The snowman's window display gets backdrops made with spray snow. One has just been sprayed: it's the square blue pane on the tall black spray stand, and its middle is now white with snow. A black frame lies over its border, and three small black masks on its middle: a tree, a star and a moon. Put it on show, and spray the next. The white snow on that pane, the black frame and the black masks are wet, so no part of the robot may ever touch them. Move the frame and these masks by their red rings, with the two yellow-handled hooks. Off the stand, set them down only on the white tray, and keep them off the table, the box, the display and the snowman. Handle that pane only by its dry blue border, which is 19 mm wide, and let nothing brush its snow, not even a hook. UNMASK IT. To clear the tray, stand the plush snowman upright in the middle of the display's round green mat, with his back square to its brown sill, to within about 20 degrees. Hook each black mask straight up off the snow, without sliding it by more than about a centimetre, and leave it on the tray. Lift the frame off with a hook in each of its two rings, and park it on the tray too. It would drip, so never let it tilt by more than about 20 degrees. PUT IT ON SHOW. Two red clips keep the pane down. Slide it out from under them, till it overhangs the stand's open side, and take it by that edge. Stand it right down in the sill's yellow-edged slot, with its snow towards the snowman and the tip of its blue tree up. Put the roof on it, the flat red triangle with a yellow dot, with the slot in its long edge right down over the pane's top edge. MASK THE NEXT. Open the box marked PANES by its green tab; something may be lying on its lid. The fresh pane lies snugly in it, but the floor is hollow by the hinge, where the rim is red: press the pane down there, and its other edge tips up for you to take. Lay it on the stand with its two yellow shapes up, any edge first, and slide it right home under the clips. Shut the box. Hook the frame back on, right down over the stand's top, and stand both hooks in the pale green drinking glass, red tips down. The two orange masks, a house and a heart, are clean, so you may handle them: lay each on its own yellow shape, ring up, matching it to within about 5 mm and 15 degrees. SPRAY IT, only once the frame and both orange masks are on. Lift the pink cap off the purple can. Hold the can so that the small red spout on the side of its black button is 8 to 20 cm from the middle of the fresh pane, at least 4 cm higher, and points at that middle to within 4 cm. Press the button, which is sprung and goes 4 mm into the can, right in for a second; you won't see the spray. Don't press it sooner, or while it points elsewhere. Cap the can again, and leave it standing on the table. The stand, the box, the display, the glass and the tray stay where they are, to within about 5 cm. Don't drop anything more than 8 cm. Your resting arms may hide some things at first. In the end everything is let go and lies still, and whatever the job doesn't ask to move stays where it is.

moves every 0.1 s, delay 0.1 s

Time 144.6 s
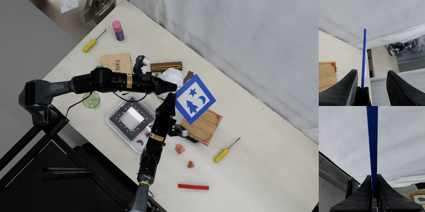C576 R514712313533468589471586542004 L514706322594534504532415459036

hold
L505504503499501501500
L510508506498502501500
L513511507498502502490
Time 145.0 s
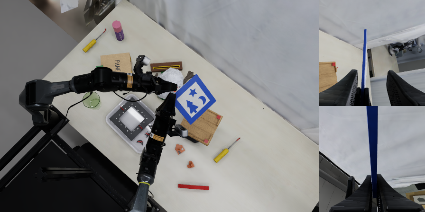C576 R514712313533468589471586542004 L516707323594534503532415459036

L514512507499502502490
L513509502500502501495
L512506499
L508503498
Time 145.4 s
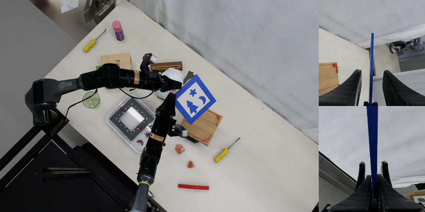C576 R514712313534468589471586542004 L520711325593536501533415459026

L507501498
L507501498
L507502498
L507503498
